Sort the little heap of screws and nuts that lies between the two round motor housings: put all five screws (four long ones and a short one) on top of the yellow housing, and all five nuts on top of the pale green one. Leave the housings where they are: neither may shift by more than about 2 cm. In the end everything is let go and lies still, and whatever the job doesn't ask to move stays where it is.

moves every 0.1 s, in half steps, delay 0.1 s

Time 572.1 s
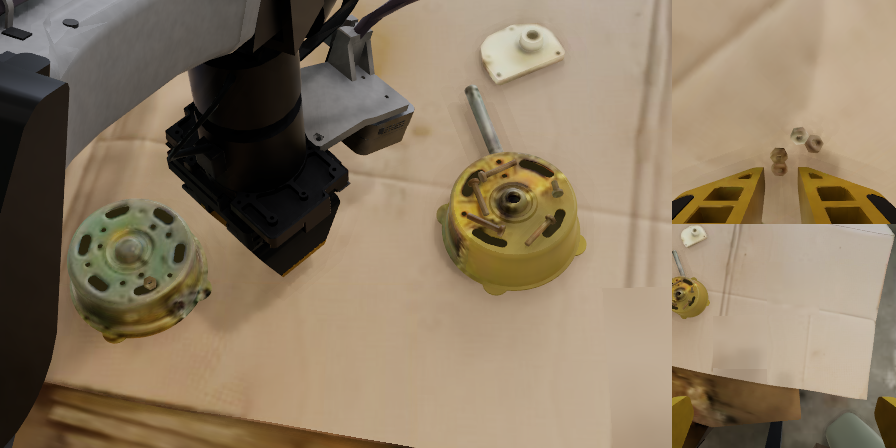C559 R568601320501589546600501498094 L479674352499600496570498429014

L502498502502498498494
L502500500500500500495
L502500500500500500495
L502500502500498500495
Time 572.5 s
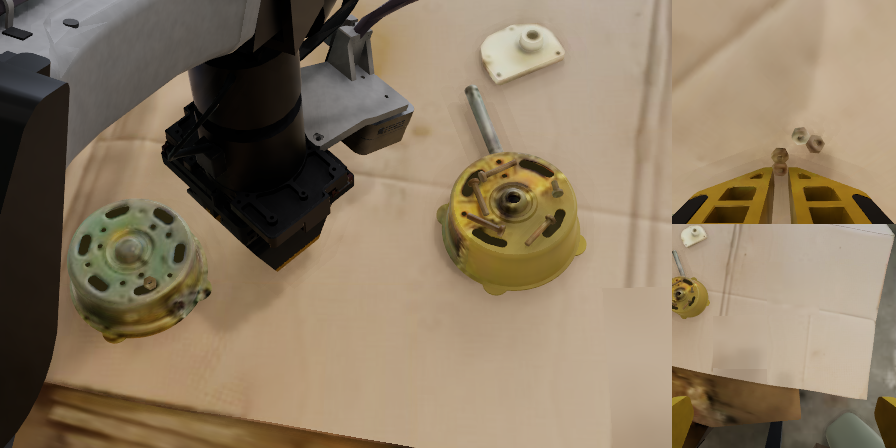C559 R568601320501589546600501498094 L479674352498600496570498429006

L502500502500498500495
L502500502502498498495
L502500504502500498506
hold
L501460514511500495500
L501418528521500492500
L495398528521502492500
L491380527521504492500
L449388503511512495500
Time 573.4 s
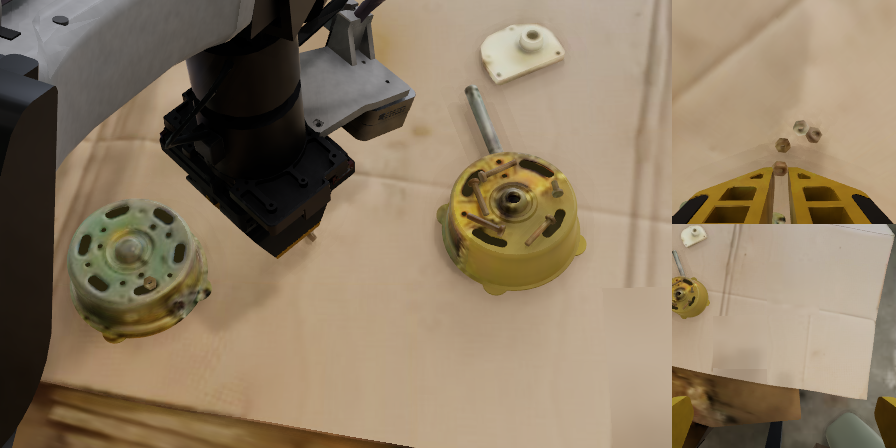C559 R568601320501589546600501498094 L480667353500600499569500428006

L406408480500518498500
L383434482504524498500
L386456490510528497500
L399476489510530499500
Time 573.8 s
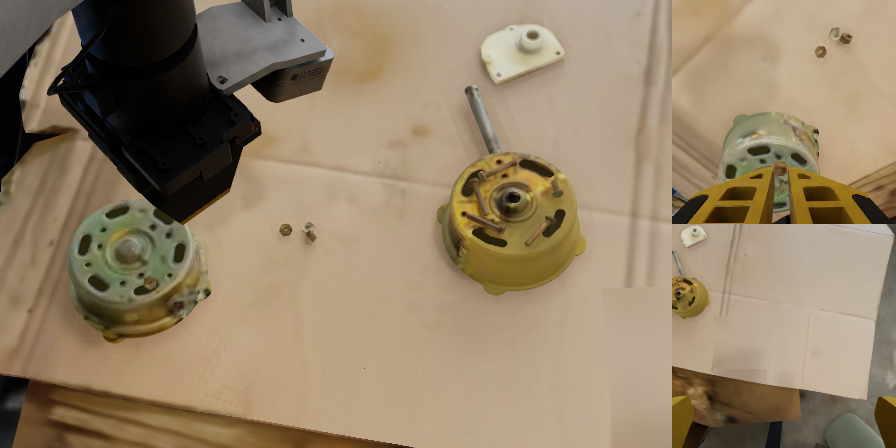C559 R568601320501589546600501498094 L464658351499600498565499424006

L404488492510528499500
L435510487504522498500
L467528489498520500500
L501526488498514500500
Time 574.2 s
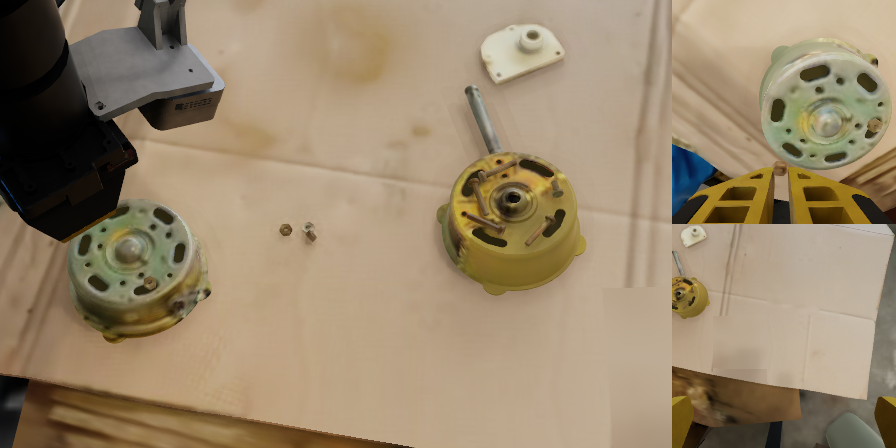C559 R568601320501589546600501498094 L451662349500600498557498418006

L515524492498508500500
L515522490
L511520491
L503512492
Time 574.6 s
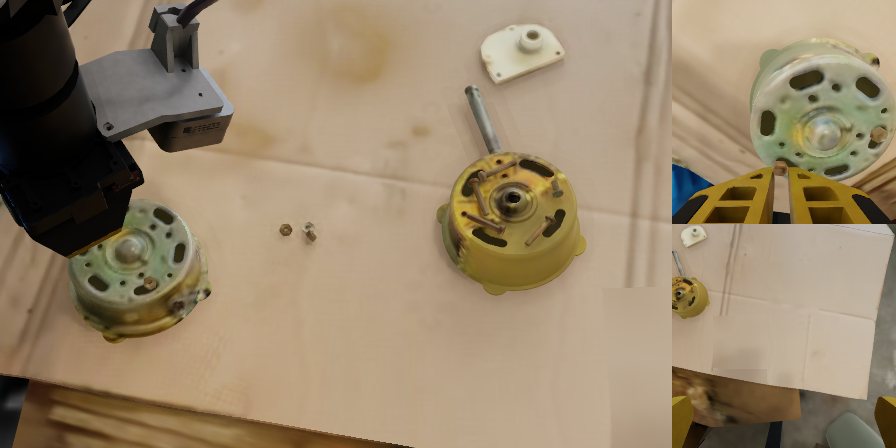C559 R568601320501589546600501498094 L453664349500600498554498416006

L501508494
L501506494
L501506494
L501506494
L500504496
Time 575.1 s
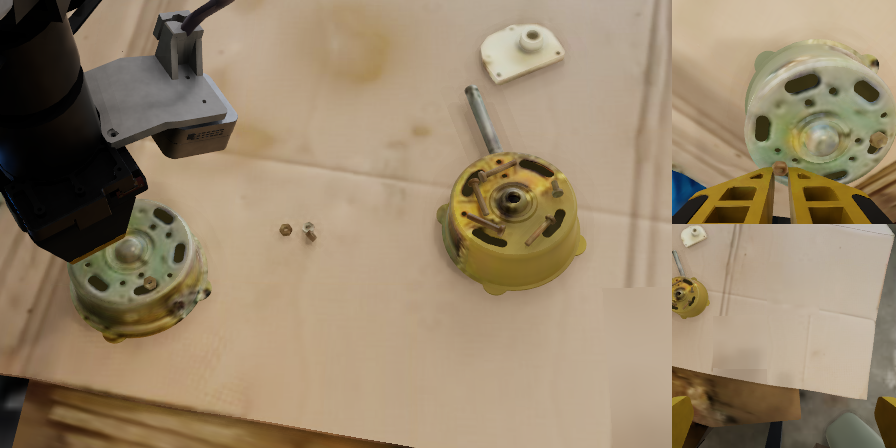C559 R568601320501589546600501498094 L453665349500600497554498416006

hold
hold
hold
L502492500504500498514
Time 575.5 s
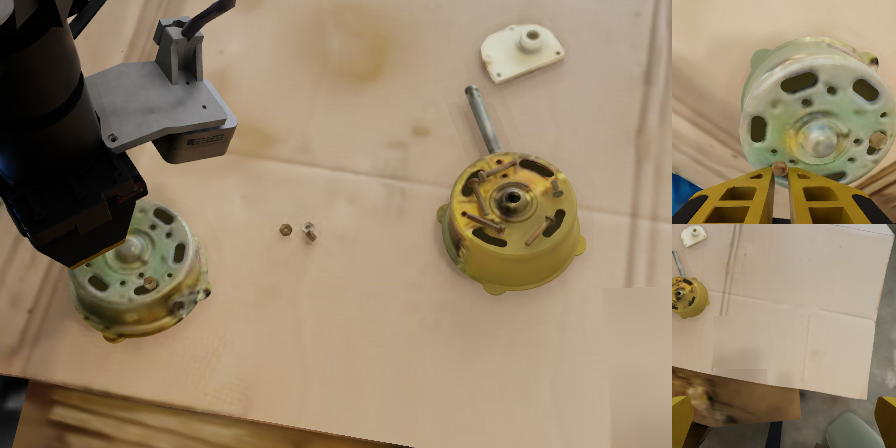C559 R568601320501589546600501498094 L453665348500600497554498416006

L502484502506500499508
L503452510514502497500
L504420521523504496500
L510402523525506495500
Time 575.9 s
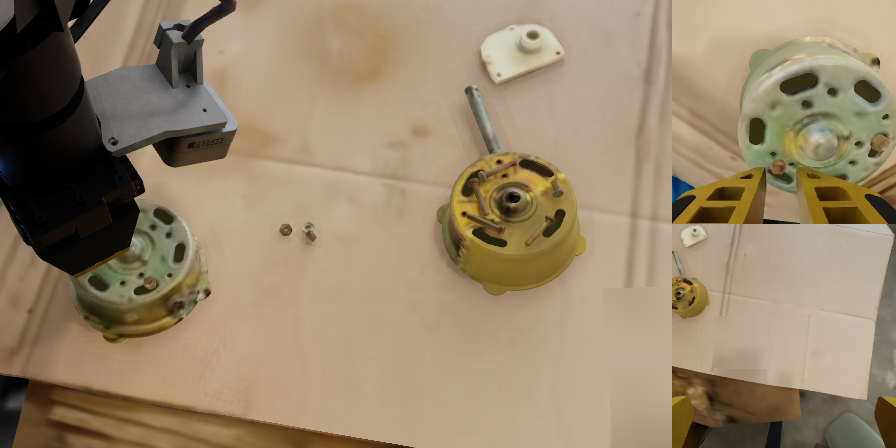C559 R568601320501589546600501498094 L453665349500600498554499416014

L514394524527506495500
L542438524510516497500
L570486519494526501500
L594504524494534501500
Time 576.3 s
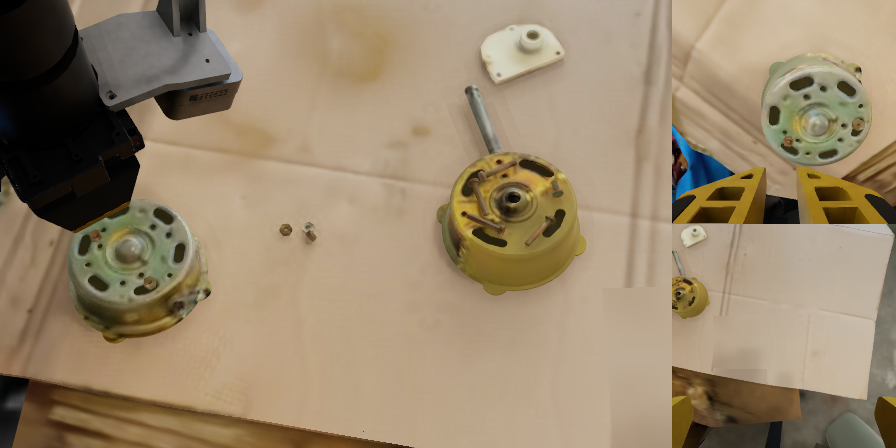C559 R568601320501589546600501498094 L459655352501600504549503413014

L600512523496534502500
L595504530504532498500
L594500542513530495500
L566510539511524495500
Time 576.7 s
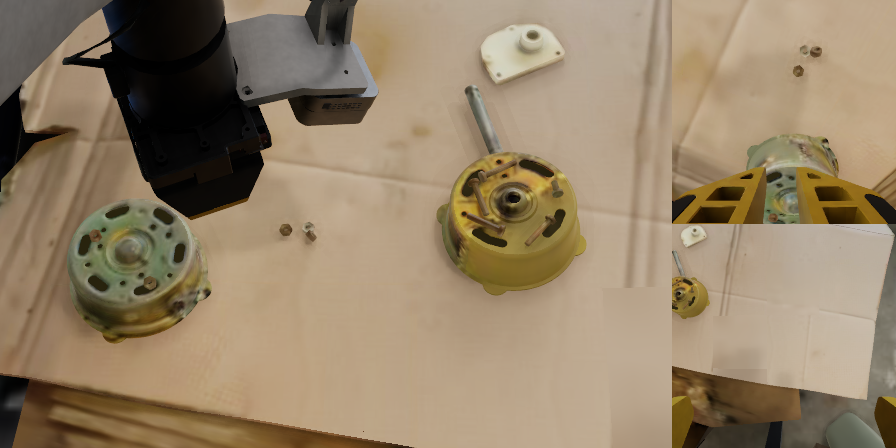C559 R568601320501589546600501498094 L476659355501600502532502405014

L543520535508516497500
L519538510500508498500
L507552491494502501500
L502546480492500503500
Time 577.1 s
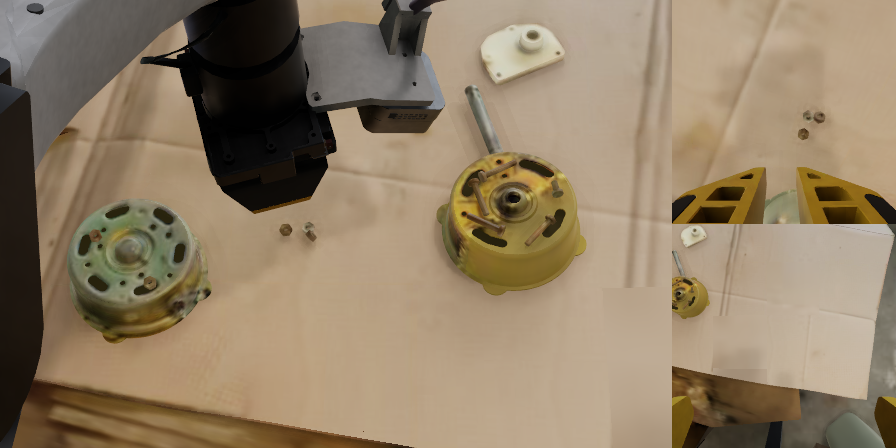C559 R568601320501589546600501498094 L481665357502600504527503404014

L504542480492502503500
L507522491
L504508496
hold
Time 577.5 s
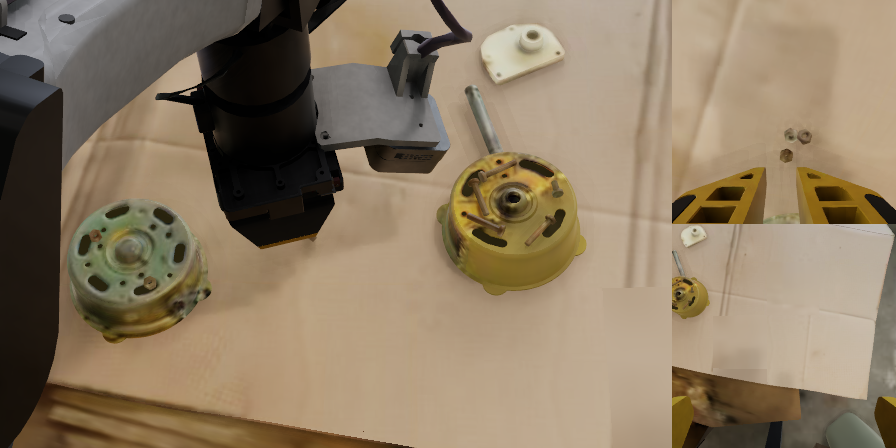C559 R568601320501589546600501498094 L482670355500600501525500403014

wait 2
L500512498496498502500
L501522494
L501524494496500502500
L500520496496500502500
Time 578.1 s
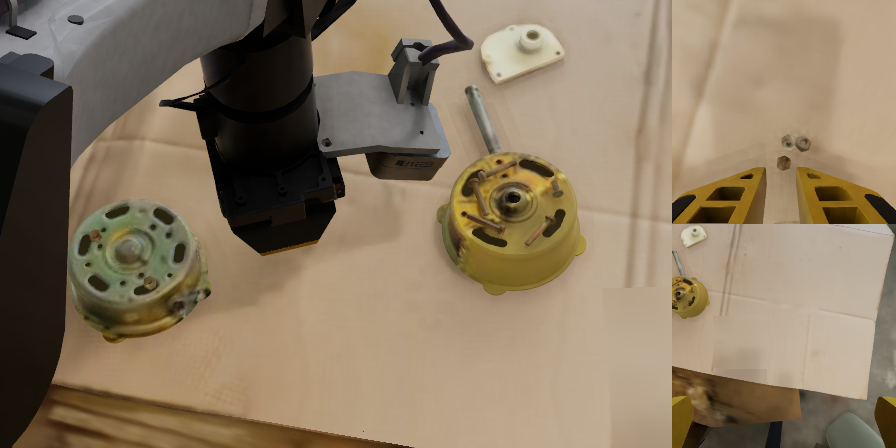C559 R568601320501589546600501498094 L482673354500600499526499403014

L500514496
L500510498
L500502500500500500495
L502496502500500500495
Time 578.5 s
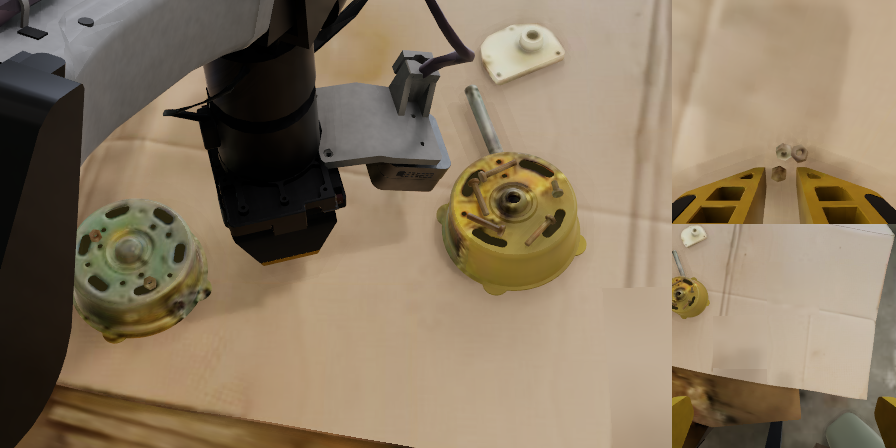C559 R568601320501589546600501498094 L482674354499600498526499403011

L500498500500500500495
L500500498498500500495
L500500498498500500495
L500500498498500500495
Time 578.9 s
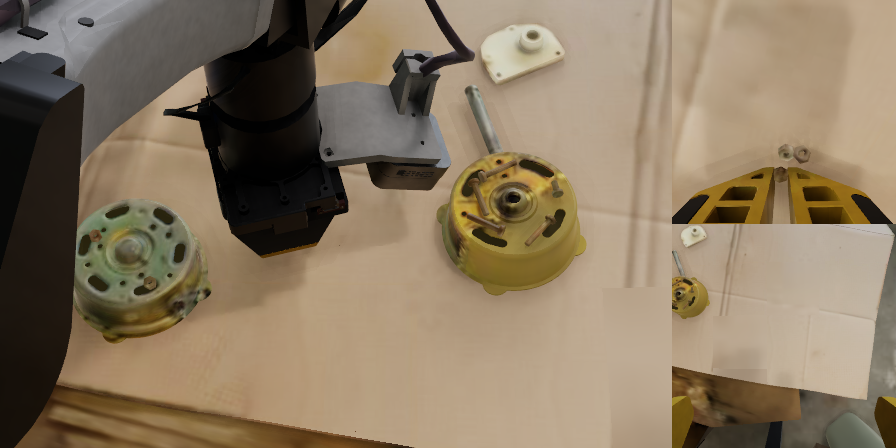C559 R568601320501589546600501498094 L482674354499600498526499403005

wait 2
L502500500500500500506
L503458514511498495500
L501416528519496492500
L495394528519494492500
L495374528521492490500
L467382505513476493500
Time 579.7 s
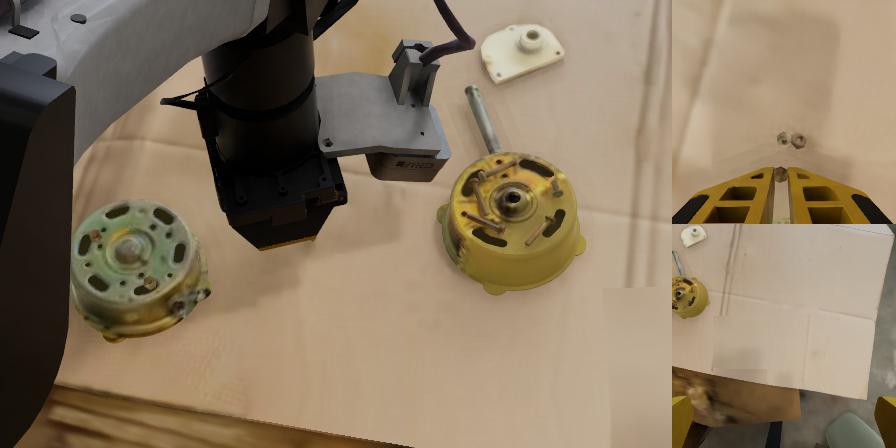C559 R568601320501589546600501498094 L482668354500600499526500403005

L438402479500460498500
L423430482502448496500
L428450494513444495500
L432468493513448495500
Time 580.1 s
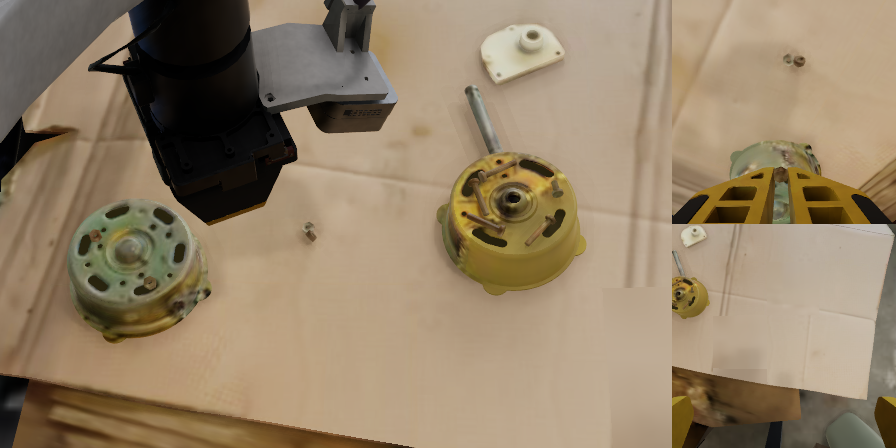C559 R568601320501589546600501498094 L471659351499600497546498411005

L436478493511450495500
L456492495506464497500
L476504496504478496500
L502516496502492498500
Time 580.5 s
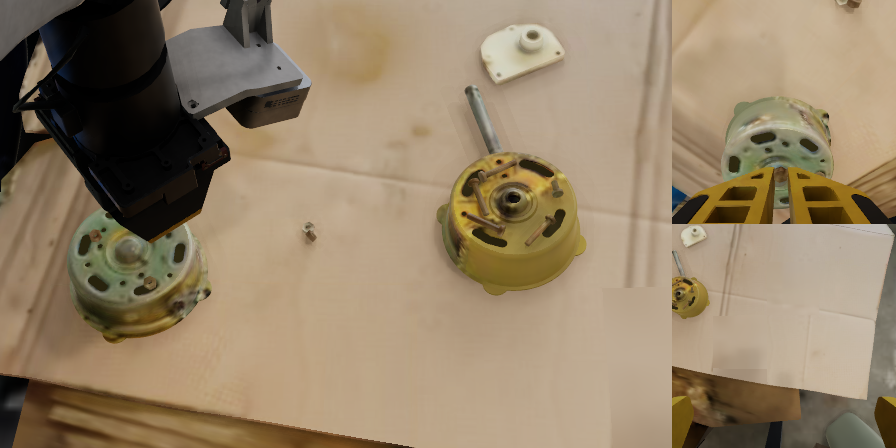C559 R568601320501589546600501498094 L464662350499600498562498422005

L513524491500498500500
L513518495
L509514495
L504508496
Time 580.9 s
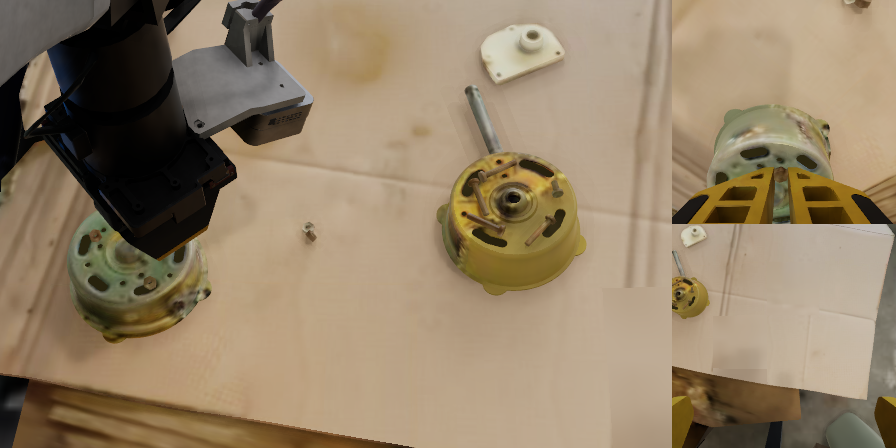C559 R568601320501589546600501498094 L465665349499600497563498422005

hold
hold
hold
hold
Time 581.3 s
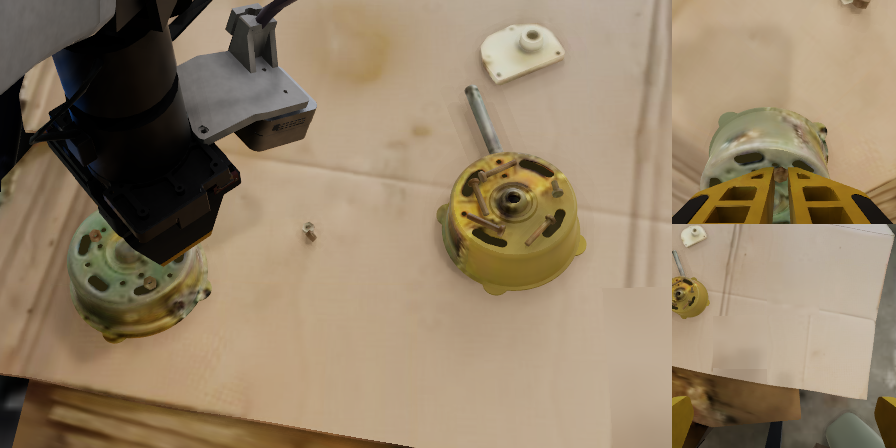C559 R568601320501589546600501498094 L465666349499600497563498423005

hold
hold
hold
L500496502
L502488504502502498514
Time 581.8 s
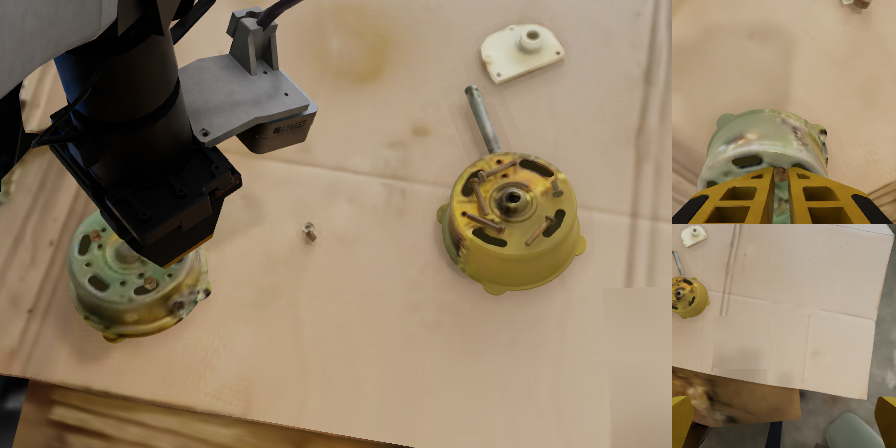C559 R568601320501589546600501498094 L465666348499600497564498423005

L502480504504502498508
L505450513513502495500
L506420521521502494500
L511398525525496493500
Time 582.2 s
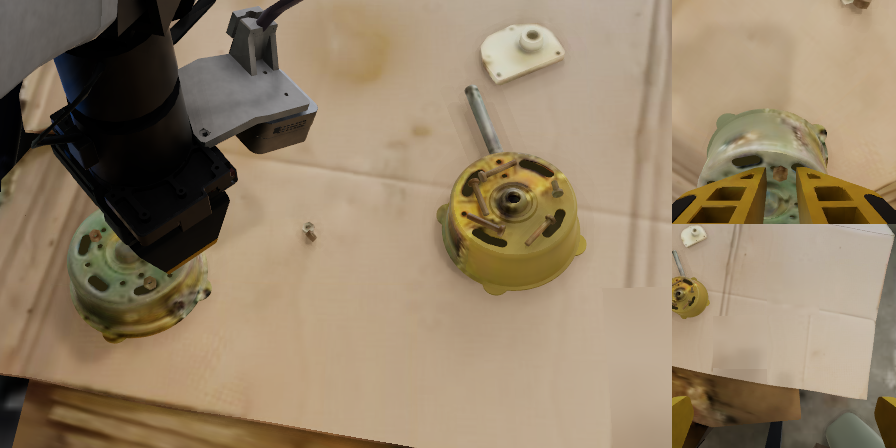C559 R568601320501589546600501498094 L465665349500600498564499423014

L515384528527490491500
L545434531511450493500
L571488532494414495500
L589518533490388495500
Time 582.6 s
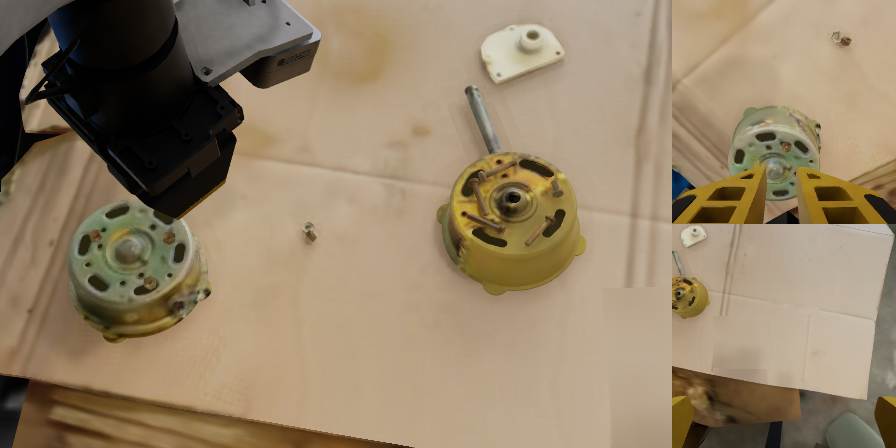C559 R568601320501589546600501498094 L471654353502600506575502434014

L589532531491374493500
L566522539501382490500
L549510551511394487500
L522534524505428494500
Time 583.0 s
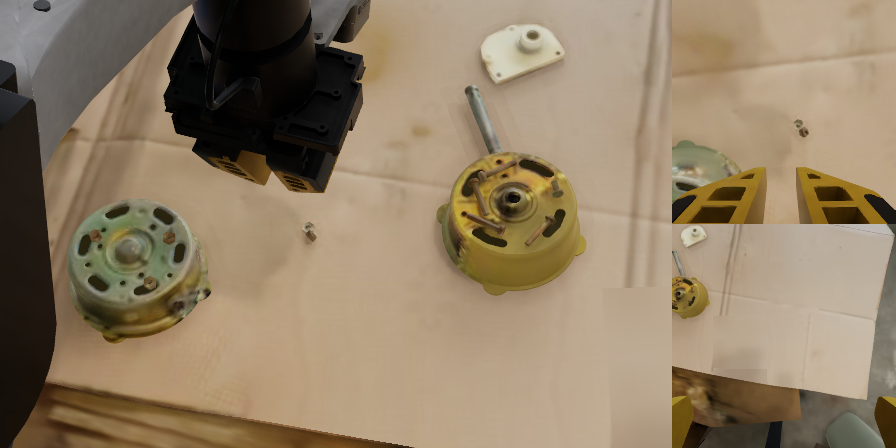C559 R568601320501589546600501498094 L484661357502600503598499483014

L506560497496458502500
L500560482489480505500
L502552480489492505500
L501528492496496504500
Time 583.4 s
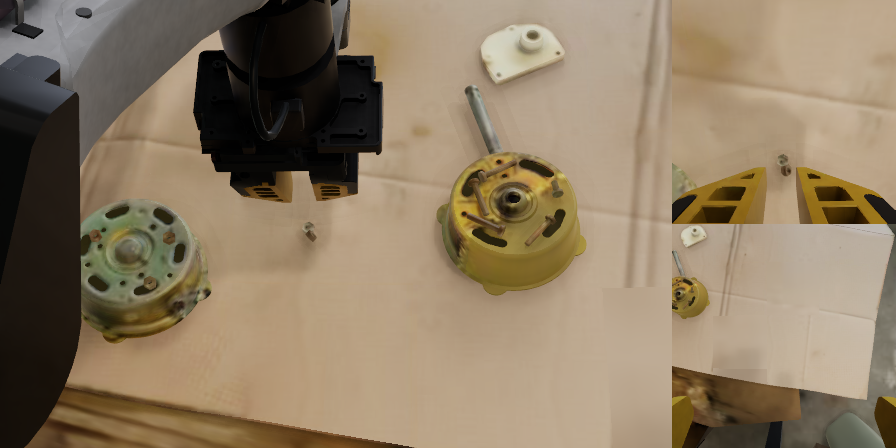C559 R568601320501589546600501498094 L485669357501600501600499500014

L498512498
L498506500
L498504500
L498504500
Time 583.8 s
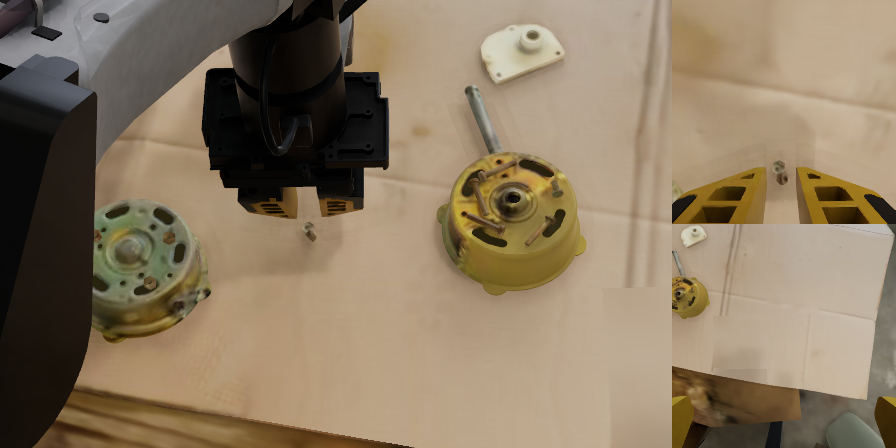C559 R568601320501589546600501498094 L486670357501600501600499501014

L496504500
L496504500
L496504502
L496504502
L496504502
L496504502
L496504502
L498504502
L498514500498500502500
L498524496494500501500
L498528496494500503500
L497526494494500503500
L498518496
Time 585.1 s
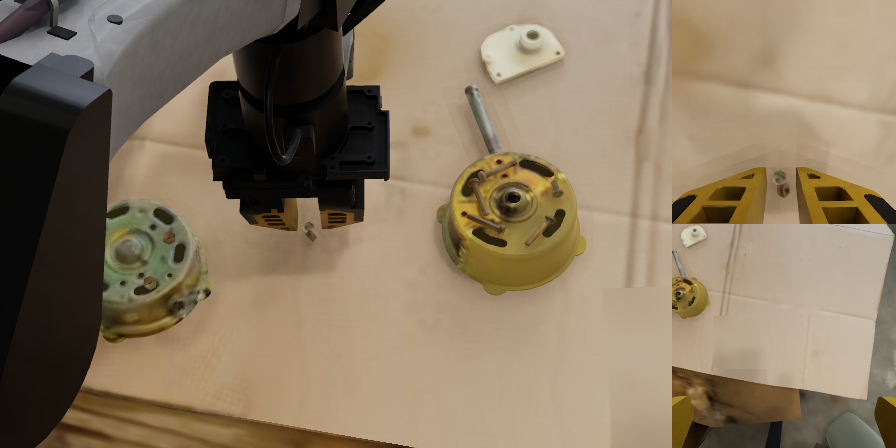C559 R568601320501589546600501498094 L485674356500600498600500501014

L498510498
L498504500500500500495
L500496502500500500495
L498500500500500500495
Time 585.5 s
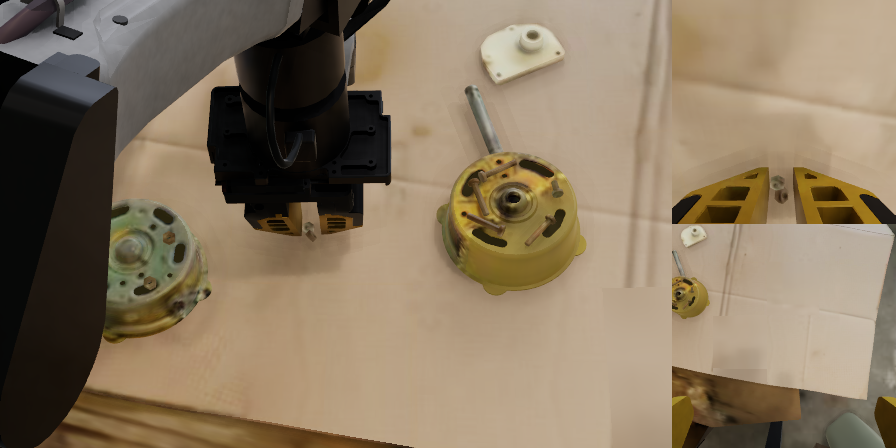C559 R568601320501589546600501498094 L486674356501600498600499501008

L498502500500500502495
L496502500500500502495
L498502500500500502495
L498502500500500502495
L498502500500500502506
hold
L497458514510502497500
L497416526519502492500
L491394527521502492500
L487372527521502492500
